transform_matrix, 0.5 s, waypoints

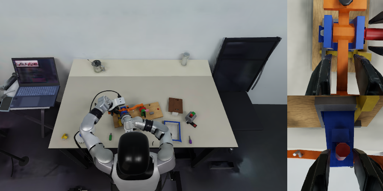R 331 78 105, 67 22 -71, -28 96 3, 27. L 362 119 108, 12 -40 -91, -97 -26 -1, 26. Camera -180 -18 1068, 57 -2 -82, 0 -100 2
right matrix: -0.689 -0.277 0.670 0.331 -0.176 0.960 0.216 0.078 -0.703 0.031 -0.710 0.105; gripper: 0.027
left matrix: 0.230 -0.966 0.117 0.362 -0.878 -0.258 -0.403 0.119 0.419 -0.010 -0.908 0.108; gripper: 0.026

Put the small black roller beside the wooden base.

right matrix: -0.762 -0.172 0.624 0.300 -0.078 0.981 0.176 0.046 -0.642 0.085 -0.762 0.128; gripper: 0.046
left matrix: 0.228 -0.966 0.119 0.358 -0.877 -0.257 -0.406 0.135 0.422 -0.011 -0.906 0.142; gripper: 0.027
